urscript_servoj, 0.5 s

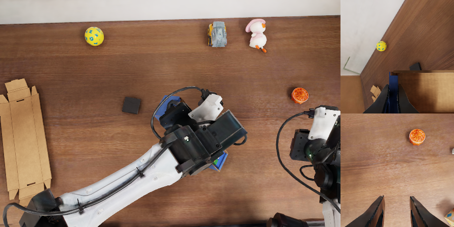R joints -19 48 44 -45 -6 -8, 242 -315 189, 63 -10 -77, -16 -99 0, 29. L joints -60 95 82 -54 -56 2, 306 12 251, 82 24 -52, -34 -54 -77, 8. Camera 33 30 896, 37 -1 -93, -3 -100 0
servoj([-0.3238, 0.8420, 0.7615, -0.7900, -0.1012, -0.1339]) # right
rq_move(180) # right
servoj([-1.0421, 1.6544, 1.4345, -0.9475, -0.9769, 0.0430]) # left
rq_move(234) # left

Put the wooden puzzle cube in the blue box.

rq_move(178) # right
servoj([-0.9520, 1.5852, 1.2885, -0.9888, -0.9134, -0.2883]) # left
rq_move(255) # left
